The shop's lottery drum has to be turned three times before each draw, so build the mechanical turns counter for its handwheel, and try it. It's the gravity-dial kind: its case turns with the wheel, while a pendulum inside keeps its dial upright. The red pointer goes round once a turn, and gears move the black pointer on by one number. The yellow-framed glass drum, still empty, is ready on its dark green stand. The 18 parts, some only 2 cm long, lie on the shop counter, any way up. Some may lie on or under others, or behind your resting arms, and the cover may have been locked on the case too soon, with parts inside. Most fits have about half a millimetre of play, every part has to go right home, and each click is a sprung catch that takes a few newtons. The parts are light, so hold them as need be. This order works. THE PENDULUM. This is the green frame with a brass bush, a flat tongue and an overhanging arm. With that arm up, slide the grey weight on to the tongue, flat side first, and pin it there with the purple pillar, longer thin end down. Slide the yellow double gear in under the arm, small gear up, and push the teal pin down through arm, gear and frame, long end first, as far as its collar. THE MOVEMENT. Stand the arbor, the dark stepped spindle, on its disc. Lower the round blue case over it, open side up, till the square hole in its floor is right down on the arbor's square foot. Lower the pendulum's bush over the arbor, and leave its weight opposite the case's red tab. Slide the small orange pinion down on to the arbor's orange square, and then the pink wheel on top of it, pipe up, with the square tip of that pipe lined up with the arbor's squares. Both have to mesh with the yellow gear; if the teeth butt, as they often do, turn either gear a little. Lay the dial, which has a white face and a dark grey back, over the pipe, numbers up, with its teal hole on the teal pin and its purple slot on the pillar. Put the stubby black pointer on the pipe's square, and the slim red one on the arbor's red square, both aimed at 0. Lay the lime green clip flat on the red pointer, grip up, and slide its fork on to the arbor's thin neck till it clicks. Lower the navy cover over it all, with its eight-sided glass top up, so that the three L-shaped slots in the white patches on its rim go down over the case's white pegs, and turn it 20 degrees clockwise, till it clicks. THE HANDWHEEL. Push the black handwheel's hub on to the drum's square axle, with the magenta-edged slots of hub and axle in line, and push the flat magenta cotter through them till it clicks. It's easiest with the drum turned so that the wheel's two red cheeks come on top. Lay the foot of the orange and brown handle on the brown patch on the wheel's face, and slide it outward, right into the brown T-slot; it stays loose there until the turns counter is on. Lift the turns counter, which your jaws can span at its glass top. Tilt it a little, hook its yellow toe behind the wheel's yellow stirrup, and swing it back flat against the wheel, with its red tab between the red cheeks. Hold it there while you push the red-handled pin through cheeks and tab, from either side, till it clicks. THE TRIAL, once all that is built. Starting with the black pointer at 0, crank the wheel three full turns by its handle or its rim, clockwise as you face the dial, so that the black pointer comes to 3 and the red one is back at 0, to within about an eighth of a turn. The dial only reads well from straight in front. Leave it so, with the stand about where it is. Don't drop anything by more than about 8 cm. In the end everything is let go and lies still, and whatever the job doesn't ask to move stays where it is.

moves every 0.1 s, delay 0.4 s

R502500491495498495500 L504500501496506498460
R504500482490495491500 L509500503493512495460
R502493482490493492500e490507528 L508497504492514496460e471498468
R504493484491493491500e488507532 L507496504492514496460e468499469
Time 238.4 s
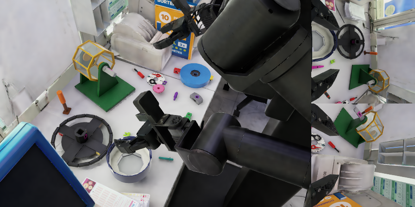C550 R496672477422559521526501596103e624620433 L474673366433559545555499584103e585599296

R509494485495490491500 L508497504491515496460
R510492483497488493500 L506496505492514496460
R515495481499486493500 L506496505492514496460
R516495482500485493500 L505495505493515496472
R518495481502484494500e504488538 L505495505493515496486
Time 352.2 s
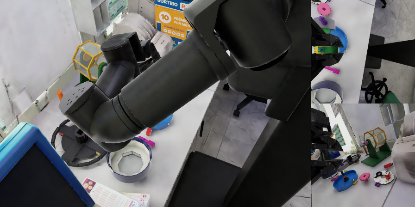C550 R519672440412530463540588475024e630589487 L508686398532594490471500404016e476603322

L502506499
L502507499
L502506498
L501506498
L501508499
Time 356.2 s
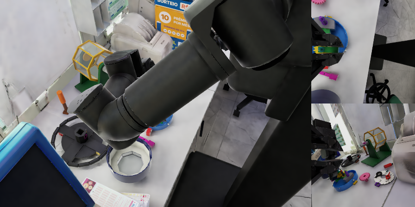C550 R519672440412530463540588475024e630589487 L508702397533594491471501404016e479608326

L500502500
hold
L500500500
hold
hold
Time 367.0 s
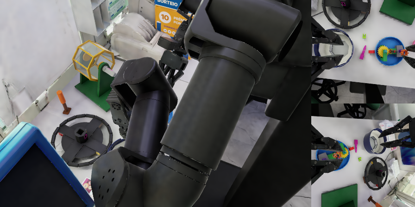C550 R501684409459577451424500565022e591611491 L483683362503600508594500466028e498599284

R500507498500499500490
R500507497
R499503497
R499500498
hold
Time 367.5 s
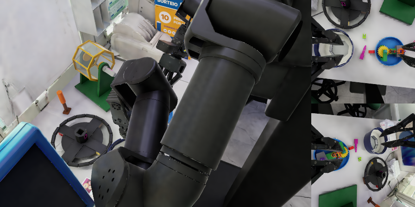C550 R500687409459576451423500564022e590612490 L483683362503600508594500466028e498599284

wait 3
R499500499
R499501500499500501490
R500503500
R502507501
R503508501
R502508500
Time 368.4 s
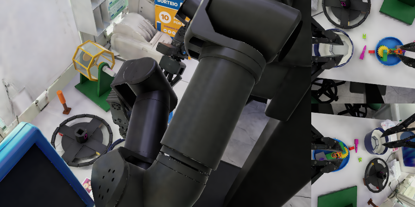C550 R500688408459576450423500564022e590613489 L483683362503600508594500466028e498599284

R502508499
R502508499
R502505499
R502502499
R502501499
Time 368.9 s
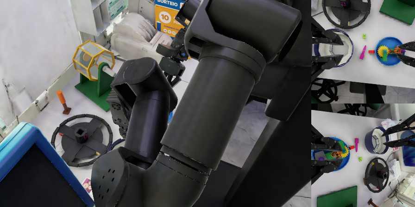C550 R499690409458576450423500564022e590613489 L483683362503600508594500466028e498599284

R502501499
R501501499
R501501499
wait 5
R501501500
hold
R501503499
R500506500
R500505500
R500505500
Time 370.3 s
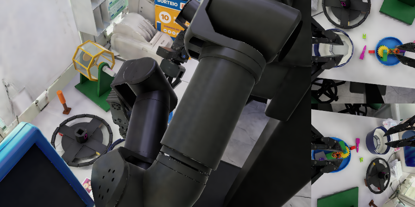C550 R500693408458576450423500564022e590613488 L483683362503600508594500466028e498599284

R500506499
R501505499
R501505500
R500507500
R500506500
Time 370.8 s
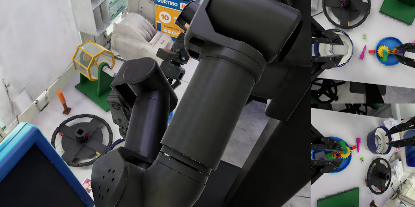C550 R500695408458576450423500564022e590614488 L483683362503600508594500466028e498599284

R500505499
R500506499
R501505500
R501505500
R500506500
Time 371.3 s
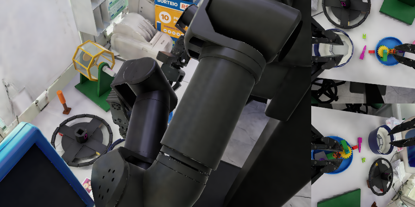C550 R500698408458576450423500564022e590615487 L483683362503600508594500466028e498599284

R500505499
R500505499
R500507500
R501506500
R500505500
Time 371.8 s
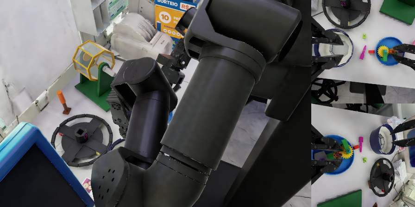C550 R500701408458576450423500564022e589615486 L483683362503600508594500466028e498599284

R500506500
R500505500
R500503500
R501502500
R501502501
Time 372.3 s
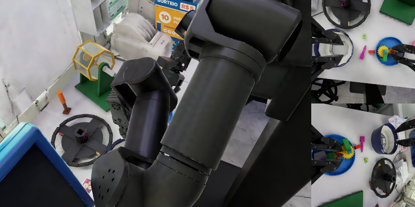C550 R500703408458576450423500564022e589616485 L483683362503600508594500466028e498599284

R502502501
R502502501
R501502501
R501502501
R502502501
R502502501501500499514
R501502501501500499507
hold
R498499500
R498499500
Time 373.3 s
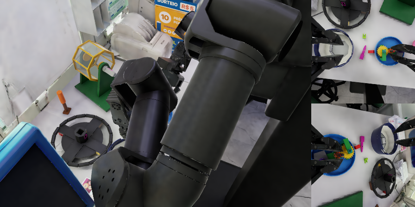C550 R500704408458575449423500564023e589616485 L483683362503600508594500466028e498599284

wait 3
R506488508
R513477516
R516472521
R517472520
R513482525500505500538
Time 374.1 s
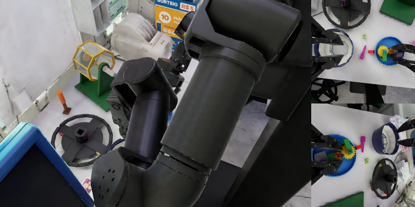C550 R500703408459576450423500563028e590616486 L483683362503600508594500466028e498599284

R508493530500510500538
R506505533500514499529
R503511534501516499511
R504511524501511498500
R503509521500510499500
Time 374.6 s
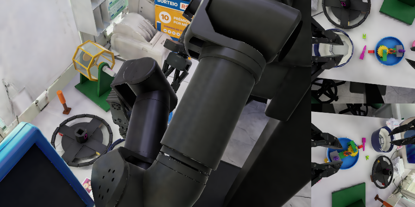C550 R506692419456576452426500567046e597606494 L483683362503600508594500466028e498599284

R501508524500511500500
R504510524500510499500
R503507516500507499500e509501496
R500509510500505499500e506505493
R498510505500505499500
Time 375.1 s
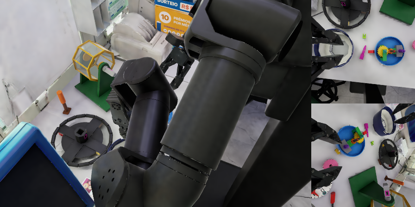C550 R506695433446576463443500582066e604603495 L483683362503600508594500466028e498599284

R497509504500504499500
R497507503
R498507504500503500500
R497506504
R498506503500502500500
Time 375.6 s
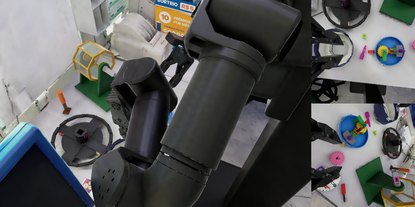C550 R505699439443577470453500588066e606604493 L483683362503600508594500466028e498599284

R498505503500502500500
R498502502
hold
hold
hold
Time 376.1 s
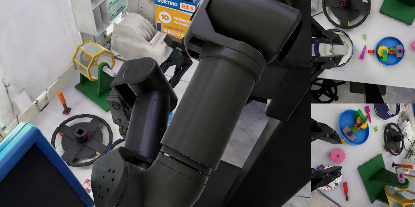C550 R504703441442577472457500590066e606606491 L483683362503600508594500466028e498599284

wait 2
R499503499
R497505498
R496506497
R496504497
R496504498
R496505498
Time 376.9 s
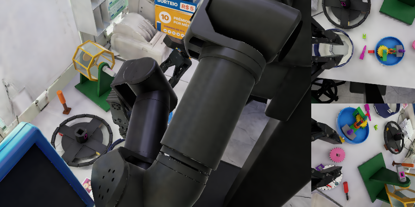C550 R503704441442577473458500591066e606607490 L483683362503600508594500466028e498599284

R496505497
R496504497
R496504498
R496505498
R495505497
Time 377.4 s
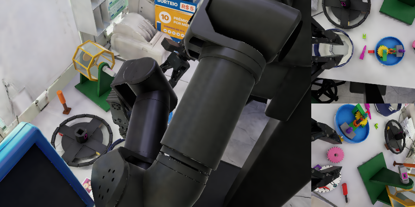C550 R501706441442577473458500591066e604609489 L483683362503600508594500466028e498599284

R496504497
R498501499499500500476
R499500499499500500476
R499500500500500500481
R500500500500500500491
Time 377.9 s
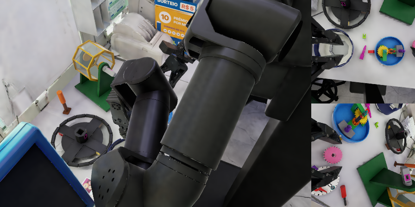C550 R499709440442577473458500591066e602612487 L483683362503600508594500466028e498599284

R500500500500500500491
R500500501500500500491
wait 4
R500485499499501499490 L501496509506500497500
R499470497497502499490 L502492518512501494500
R496472497 L499493511509500496500
R497484494494504500490 L500495510509500496500
R496489488489507498490 L502492518514501494500
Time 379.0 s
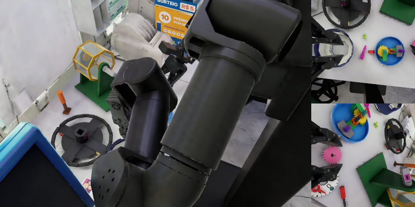C550 R499708439442577473459501591051e602612487 L484683363504599510594500465028e499599283

R494491486486509498490 L499491519515501493500
R492493485485510499490 L500492517514501493500
R494496486485510499490 L500492519515500493500
R495496485485510498490 L500492519515500493500
R495495486485510498490 L500492519515500493500
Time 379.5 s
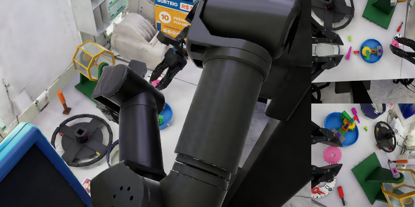C550 R497698436441574468466514593051e604610488 L485678374515593533593499462028e504596278

R494495487485510499490 L501492521515501493500
R495495488484510500490 L501492521515501493500
R496495488484510500490 L501491522516501492500
R497495489485510500490 L500491522516501492500
R497494489485510500490e511508479 L499491523516500493500
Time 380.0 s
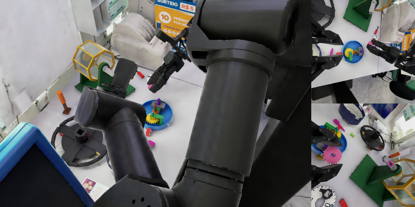C550 R494695429436566459484540590051e606614482 L486672385527577557591499459028e508597276

R498494490484509501490e511508478 L501492525514500493500
R498493491483509501490 L503495525513501493500
R499494492484509501490 L507501527509501496500
R498492492484509502490 L510509528504500498500
R499493492484509503490 L507505518
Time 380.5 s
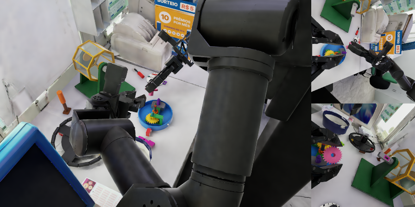C550 R491691423428553454498564576051e610617475 L487667396537554575590499456028e512606282

R500493493484508503490 L501501507
R501493494484507503490 L498500501
R500491496484507504490
R500491496484506505490
R500491495484506506490
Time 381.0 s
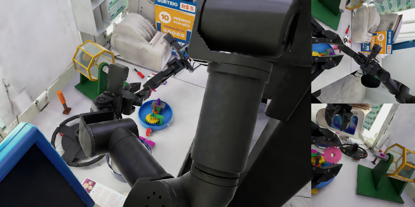C550 R489686420419535453505584553051e614620466 L490668407541543580589499455028e514615290

R500491497484505506490
R501491497484504506490
R501491498485504507490
R500489498484503508490
R500490499485502508490
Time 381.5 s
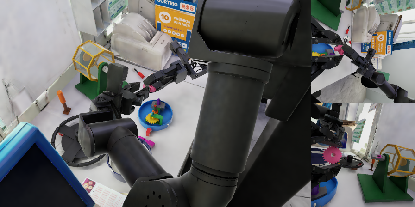C550 R489680418412512454500597525051e615622458 L490668407541543580589499455028e514615290

R500492499489501507490
R500493498491501505490
R500492498491501505490
R500492498490501506490
R499493498490501506490
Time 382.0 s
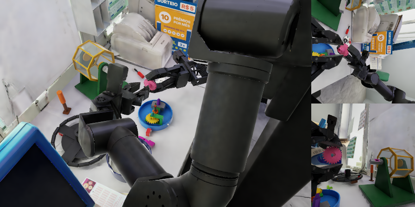C550 R490675418410488459487599498051e612625453 L490668407541543580589499455028e514615290

R499495498493501504490
R499498498
R499499498
R499499498
R499499497
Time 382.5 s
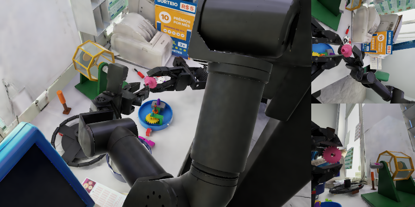C550 R491671418411473464478596483051e608627450 L490668407541543580589499455028e514615290

R500498497
R500499498
hold
hold
hold
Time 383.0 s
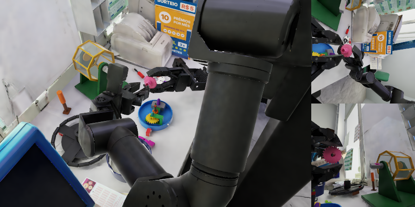C550 R490671417411471465477595481051e607628449 L490668407541543580589499455028e514615290

L502501502
L503502504
L503503506
L502502505
L502502505500499501500
L502502506
L505502506
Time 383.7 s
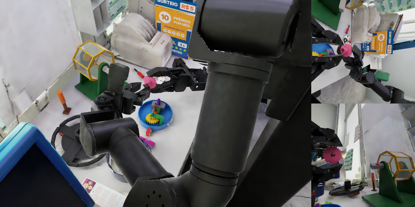C550 R490671417411471465476595481051e607628449 L490669408541544580589499455028e514615291

L503501505
L502501505
L502503506
L503503506
L502502505
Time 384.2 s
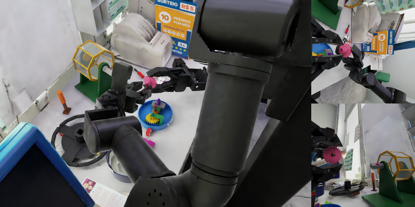C550 R490671417411471465476595481051e607628449 L492670410540544580589500455028e515617292

L502502505
L502503506
L503503506
L502502505
L501500502500500501481
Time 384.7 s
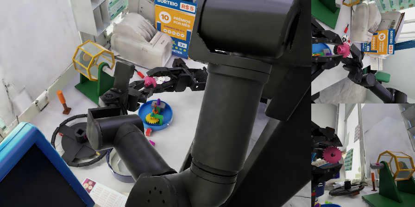C550 R490671417411471465476595481051e607628449 L493671413540544580589500455028e515618294

L499500501500500501481
L500499500500500500486
L500499500500500500491
L500499500500500500492
L500499500500500500492
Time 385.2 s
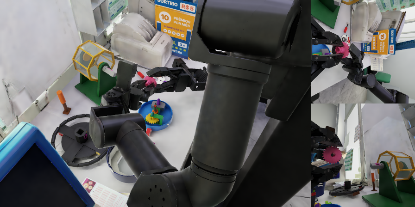C550 R490671417411471465477595481051e607628449 L494673415540544580589500455021e516619295

hold
hold
hold
hold
R500500501500500500514
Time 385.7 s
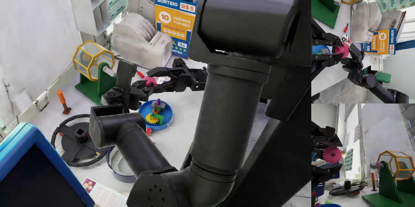C550 R490671417411471465477595481051e607628449 L494673415540545580589500455019e515619295

R500500501500500500511
R500500501500500500508
hold
hold
hold
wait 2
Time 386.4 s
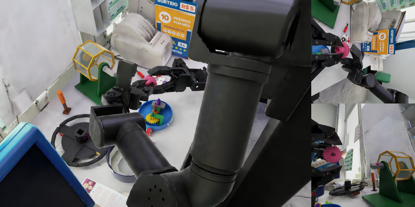C550 R490671417411471465476595481061e607628449 L494672415540544580589500455019e515619295

hold
R509503504
R518505507
R527510509
R531511510
R534504503 L500501500500503506490
R535496496 L501502499500506512490
R528493494 L502500500500505510490
R527491493 L502500500500505509490
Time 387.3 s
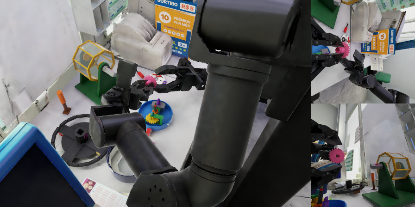C550 R498672420411470465476595480061e611626451 L494672415540544580589500455019e515619295

R530487492 L502501500500506511490
R532488491 L501500500501506511490
R519494494 L502500499501507513490
R507498498 L502502499500508515490
L503501499499509516490
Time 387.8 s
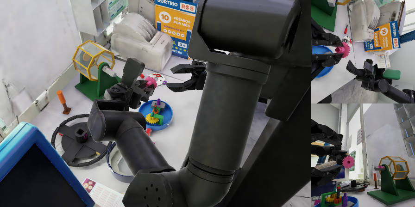C550 R513669419411471465476595481061e621621452 L494674414538552577584515448019e514618294

L503500499499510516490
L503500500500510516490
L503501500500510515490
L503501499499511515490
L502500499499511515490
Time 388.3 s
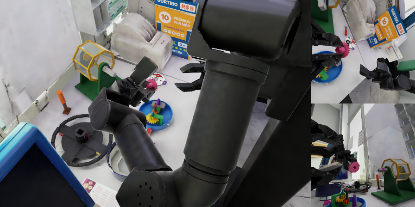C550 R519667417411471465477595480061e627617452 L495675414533562571569536437019e511616293

L503500499499512514490
L503501499498512514490
L502501500498512515490
L503500500498512514490
L503500500497512513490
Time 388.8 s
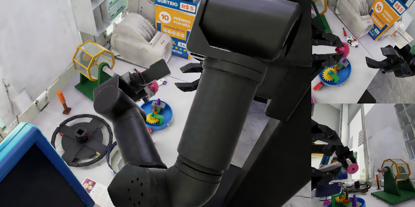C550 R519667417411471465477595481061e627617452 L496676413527572564543551425019e507614293

L502500500497513513490
L502500501498514513490
L502500501498513513490e495503509
L502500501497513512490e495504510
L504499502497514511490
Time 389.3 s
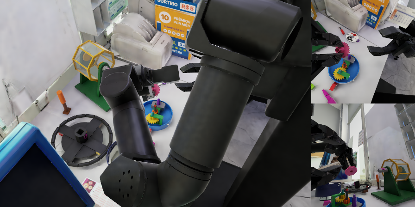C550 R519667417411471465476595481061e627617452 L496678412520581556515554417019e503613295

L502499502497514512490
L502500502496514512490
L502500501496515511490
L502499502496515510490
L500501501495514510490
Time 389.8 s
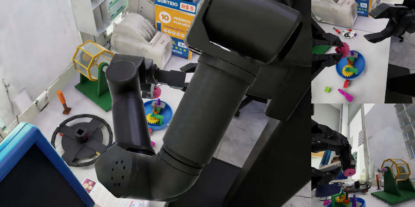C550 R519667417411471465476595481061e627617452 L497679411513588545478547414019e499614300

L501501502495515510490
L501501502495515510490
L500500502495515510490
L501500501495516509490
L501501502494516509490
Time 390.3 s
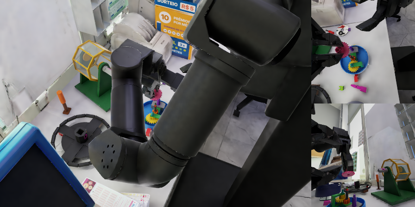C550 R519667417411471465476595481061e627617452 L498680410506594534448532421019e494615307

L500502502494515508490
L501502502495514508490
L500505501495512508490
L502507501495512506490
L501508501497507503490
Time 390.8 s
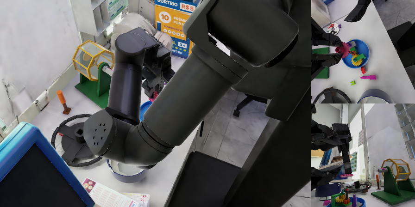C550 R519667417411471465476595481061e627617452 L499681410498597523424513437019e488615317

L499507502499502502490
L501507500
L503508500
L502508499499501500490
L502508499
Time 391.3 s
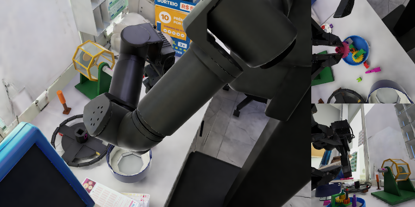C550 R519667417411471465476595481061e627617452 L499684410492598517413501451019e486615325

L502505500
L502502500
hold
hold
hold
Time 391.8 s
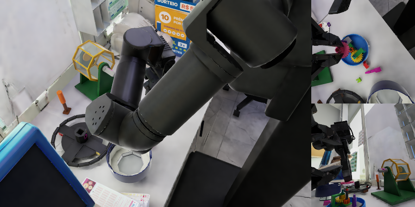C550 R519667417411471465476595481061e627617452 L499688410491598516413500451019e486615326

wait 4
L500501500499501500490
L500503500
L499505501
L500505500
L501505500
L500507500
L500506500
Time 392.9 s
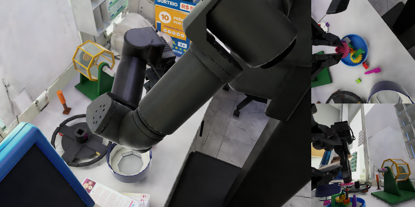C550 R519667417411471465476595481061e627617452 L499689410491598515412499452019e487616327

L501503499
hold
hold
hold
hold
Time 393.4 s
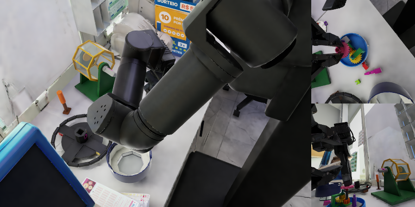C550 R519667417411471465476595481061e627617452 L499691410491598515412499452019e487616327

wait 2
L500503500
L500506500
L500505499
L500505500
L500507500
L500505500
L500505500
L500506500
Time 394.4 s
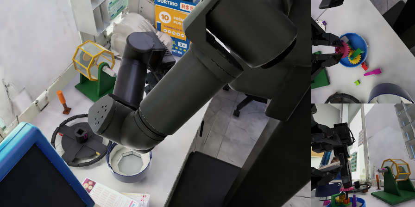C550 R519667417411471465476595481061e627617452 L499693410491598515412499452019e487616327

L500505500
L500505500
L500506500
L501505500
L500505500
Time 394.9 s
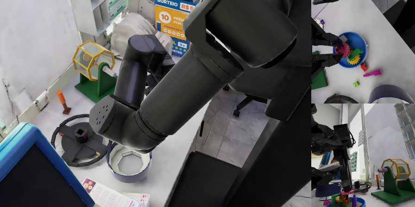C550 R519667417411471465476595481061e627617452 L499696410491598515412499453019e488617327

L500506500
L500505500
L500505500
L500507500
L500505500
